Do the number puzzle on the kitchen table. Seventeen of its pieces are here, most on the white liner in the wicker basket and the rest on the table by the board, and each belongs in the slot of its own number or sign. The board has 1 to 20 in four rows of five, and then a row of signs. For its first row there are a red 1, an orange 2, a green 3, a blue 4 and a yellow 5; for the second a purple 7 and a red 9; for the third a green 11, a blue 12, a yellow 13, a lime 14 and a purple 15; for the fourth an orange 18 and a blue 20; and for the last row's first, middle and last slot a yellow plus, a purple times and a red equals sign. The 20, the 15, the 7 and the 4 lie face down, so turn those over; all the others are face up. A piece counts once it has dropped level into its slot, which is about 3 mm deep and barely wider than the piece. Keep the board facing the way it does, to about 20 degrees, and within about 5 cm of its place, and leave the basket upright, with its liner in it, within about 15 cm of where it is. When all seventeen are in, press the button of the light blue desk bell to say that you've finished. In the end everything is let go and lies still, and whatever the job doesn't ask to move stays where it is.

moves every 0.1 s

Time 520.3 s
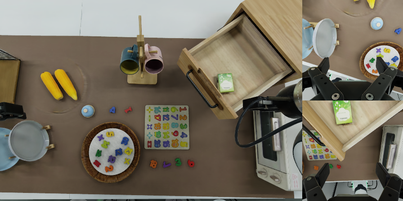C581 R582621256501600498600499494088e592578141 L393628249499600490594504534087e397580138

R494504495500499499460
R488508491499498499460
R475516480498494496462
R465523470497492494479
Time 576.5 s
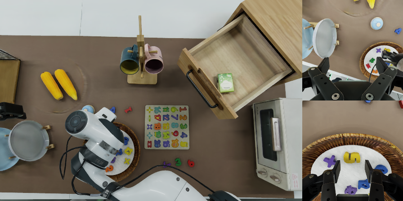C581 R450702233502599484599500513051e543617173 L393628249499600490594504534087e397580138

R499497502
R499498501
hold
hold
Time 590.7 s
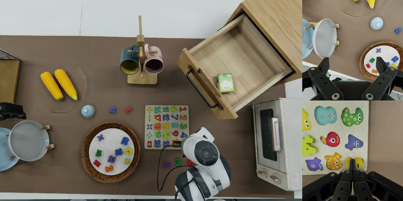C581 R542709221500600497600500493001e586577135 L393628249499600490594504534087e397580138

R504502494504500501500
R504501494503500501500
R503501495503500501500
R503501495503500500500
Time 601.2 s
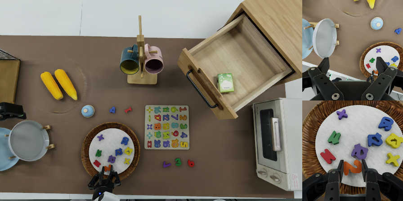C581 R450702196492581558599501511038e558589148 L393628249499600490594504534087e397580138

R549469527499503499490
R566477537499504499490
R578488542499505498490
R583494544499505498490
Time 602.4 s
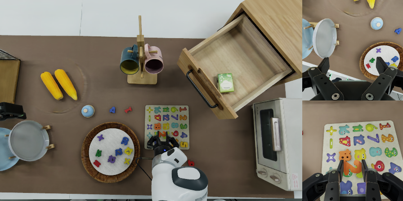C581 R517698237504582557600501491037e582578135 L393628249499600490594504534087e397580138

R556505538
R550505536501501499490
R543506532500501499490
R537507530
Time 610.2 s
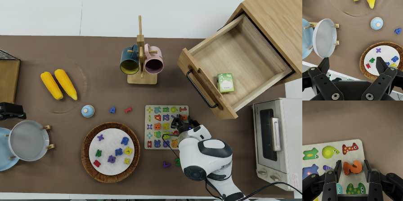C581 R543709255508582557599500486046e585581150 L393628249499600490594504534087e397580138

R500489499498500500500
R500491499494500501500
R500493499491500501500
R500496499488499501500
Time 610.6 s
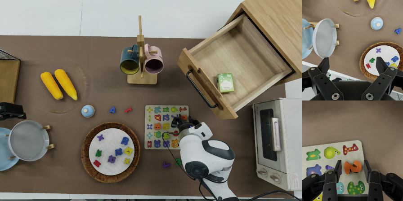C581 R543706255507586551599501485046e586580148 L393628249499600490594504534087e397580138

R501498499486499501500
R502501499486499501460
R503503500486499500460
R503505501488499499460
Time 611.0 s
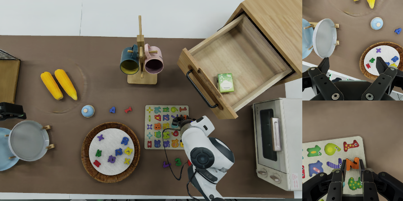C581 R543706254504592538599502486020e586580147 L393628249499600490594504534087e397580138

R502505503490500499473
R500506505492500499489
R499507506494500499500
R498508507495500499500
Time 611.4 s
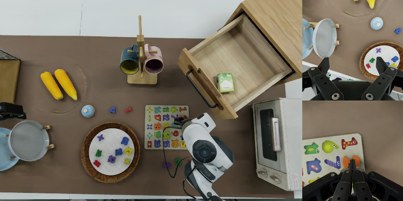C581 R544706253503595532599501486000e586580147 L393628249499600490594504534087e397580138

R498509507496501499500
R498509507497501499500
R498509507
R498509508
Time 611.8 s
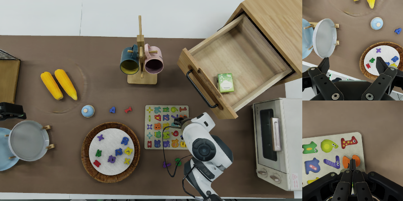C581 R544708253503595531599501487000e586580148 L393628249499600490594504534087e397580138

R498508508
R498507509
R498506509
R498505509
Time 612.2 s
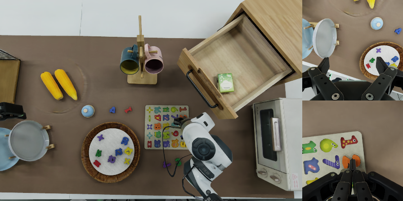C581 R544708253503595530599501487000e586581149 L393628249499600490594504534087e397580138

R498504509
R498504509
R499504508
R500504506
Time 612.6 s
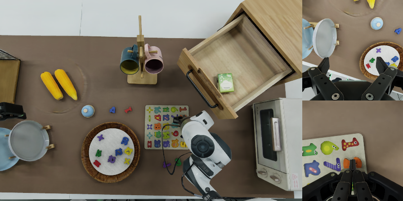C581 R543709255504596529599501486000e586581151 L393628249499600490594504534087e397580138

R500502503
hold
hold
hold
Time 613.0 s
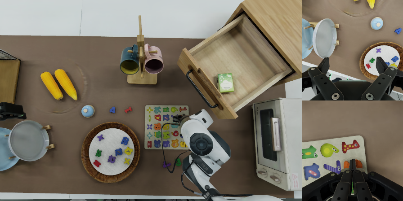C581 R543710256504596529599500486000e586582152 L393628249499600490594504534087e397580138

hold
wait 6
R501493498
R501485498
R504473494
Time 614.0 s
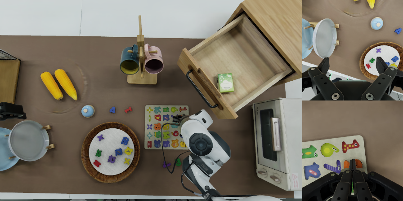C581 R543709255505596529599500486000e586581151 L393628249499600490594504534087e397580138

R506463491
R510457486
R513456480
R515460477
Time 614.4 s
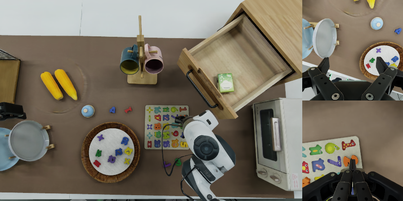C581 R545698253505596529599499485000e586579143 L393628249499600490594504534087e397580138

R515464475
R514470477
R511475480
R508481484
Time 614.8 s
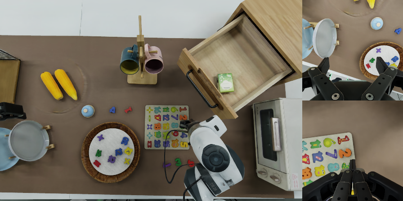C581 R548690248506595529599498485001e586577132 L393628249499600490594504534087e397580138

R506486487
R503490491
R501494493
R500495495500498503500
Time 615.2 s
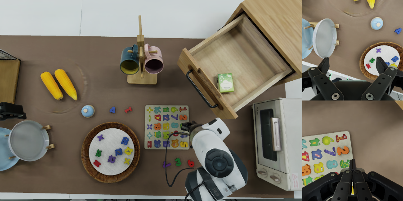C581 R550688246507595530599498485001e586576128 L393628249499600490594504534087e397580138

R499496496500498503500
R499496497
R499495498
R499495498
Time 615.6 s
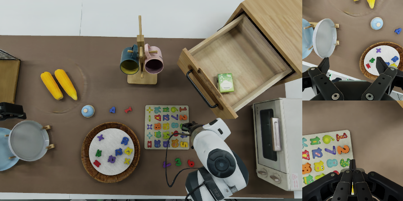C581 R550688246505596529599499485001e586576127 L393628249499600490594504534087e397580138

R499497499
R499498499
hold
hold
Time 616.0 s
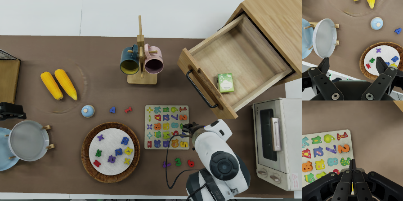C581 R550687245504595530599500486001e587576126 L393628249499600490594504534087e397580138

R499501502
R499501502
R499501502
hold
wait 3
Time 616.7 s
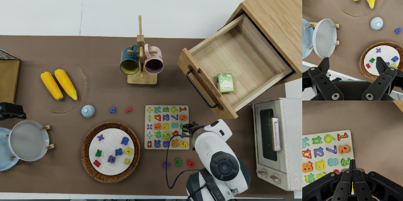C581 R549687245504595530599501486000e586576126 L393628249499600490594504534087e397580138

R491503498499498499540
R483504496498495498540
R464507490497483495540
R449509485495473492528
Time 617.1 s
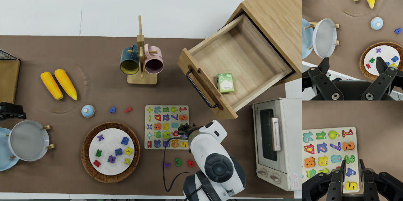C581 R544688243502596529600499496035e586576127 L393628249499600490594504534087e397580138

R435510482493459488515
R428511480492449485500
R428511481491442484500
R429512483490439484500
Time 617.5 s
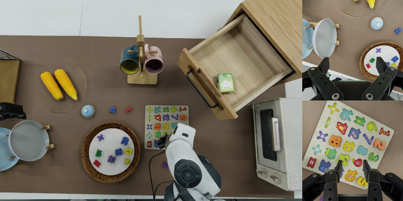C581 R522691235500597523588489546044e583577132 L393628249499600490594504534087e397580138

R428513484490437485500
R424513485489437486500
R421514484489448490500
R420514485489459492500
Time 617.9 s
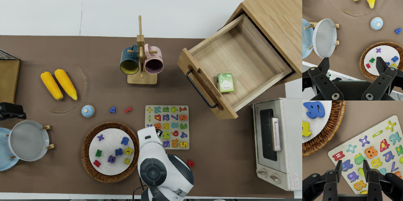C581 R502694228499599515549488586044e578579141 L393628249499600490594504534087e397580138

R424514487490475495500
R428513489491486497500
R436512492493494498500
R442510493494498498500
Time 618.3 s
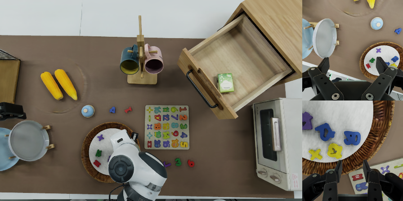C581 R478699221498600504528496596044e570586154 L393628249499600490594504534087e397580138

R450508495496500497500
R456507496497501497500
R463505499498502497500
R470504500499502497500
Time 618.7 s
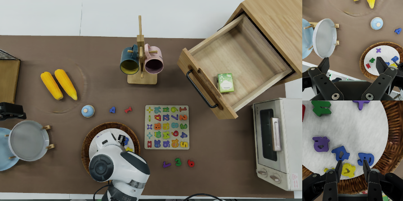C581 R464701217497600500526500596044e563592160 L393628249499600490594504534087e397580138

R479503503499503497500
R485502504500503497500
R492501506501503497500
R496500507501502497500
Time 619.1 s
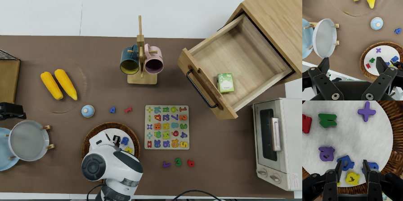C581 R459702216497600499527502596044e560594163 L393628249499600490594504534087e397580138

R499500507501502496500
R501499507501502496500
R501499507501502496500
R501499506502502497500
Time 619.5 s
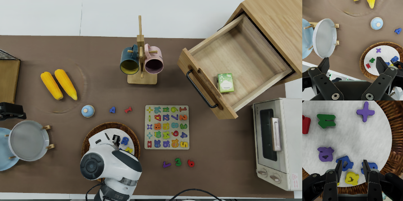C581 R460702217498600499527501596044e560595163 L393628249499600490594504534087e397580138

R500500505501502498500
R500500502
hold
hold
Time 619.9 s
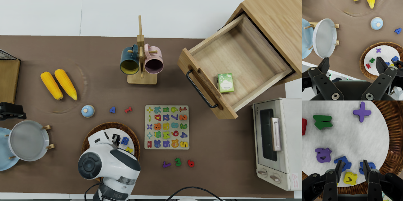C581 R459702218500600500529500596044e559596164 L393628249499600490594504534087e397580138

hold
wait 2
R493500497
R486500494
R472500489
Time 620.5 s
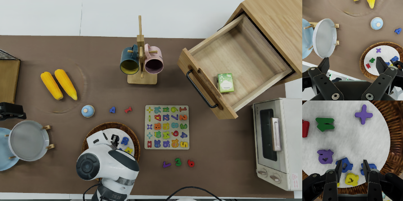C581 R457701217500600500529500596044e558597164 L393628249499600490594504534087e397580138

R461500485
R456502484
R456503485
R462506490
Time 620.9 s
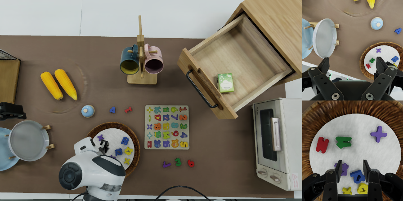C581 R447701212500600500528500596044e553601165 L393628249499600490594504534087e397580138

R468507494
R476508498
R482508500
R488508501
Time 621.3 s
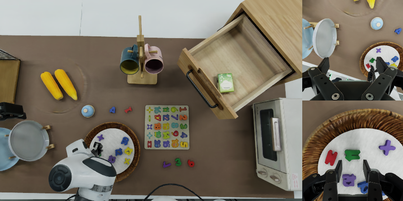C581 R439703209499600499529501596044e547606166 L393628249499600490594504534087e397580138

R492507501
R495507502
R497507502
R498507502
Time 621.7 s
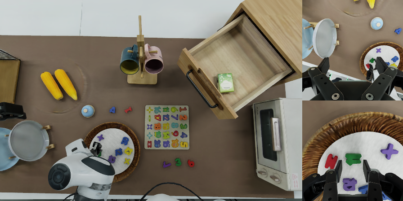C581 R438705209500600499529501596044e546608167 L393628249499600490594504534087e397580138

R498507502
R498507501
R497507501
R497507502
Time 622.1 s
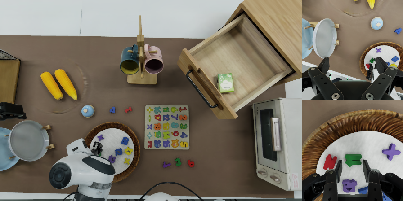C581 R438706209500600499529501596044e546609167 L393628249499600490594504534087e397580138

R497507502
R497505502
R496504502
R496502502
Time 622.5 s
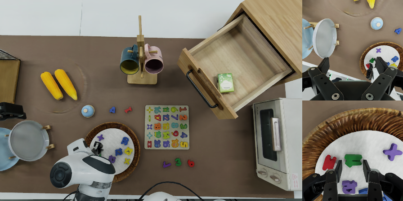C581 R438707209501600498529501596044e545609167 L393628249499600490594504534087e397580138

R496502502
R496502502
R496502502
R496501502
R497501501
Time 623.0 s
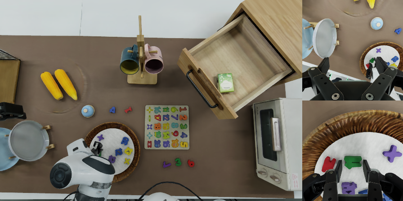C581 R438708210500600500529500596044e545609167 L393628249499600490594504534087e397580138

R498500501
hold
hold
hold
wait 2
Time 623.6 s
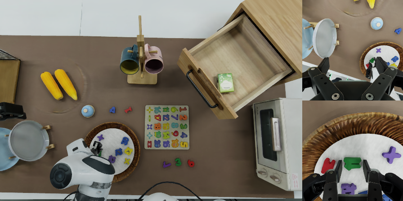C581 R437708210500600500529500596044e545609167 L393628249499600490594504534087e397580138

R500500499500500500460
R500500499500500500460
R500500499500500500460
R500500499500500500468
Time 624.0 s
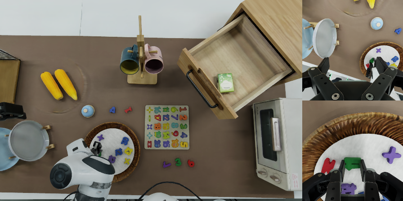C581 R437708210500600500529500596033e545609166 L393628249499600490594504534087e397580138

R500500499500500500468
R501500499500500500468
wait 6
R501491500
R501482500
R514470508500493500490
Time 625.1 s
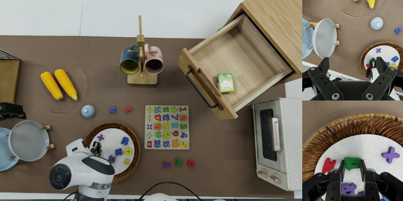C581 R437707210499600501529500596033e545609166 L393628249499600490594504534087e397580138

R527460516500486499490
R552465529499473498490
R572475538498464498490
R586487542497454497490
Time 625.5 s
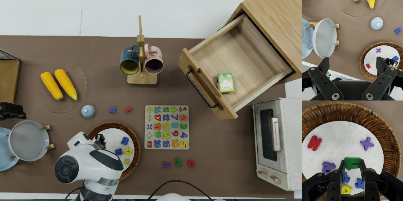C581 R448697222499600503502497600033e553602167 L393628249499600490594504534087e397580138

R590495542497448498490
R587499539498442499490
R582501536498440500490
R558500520499455500490
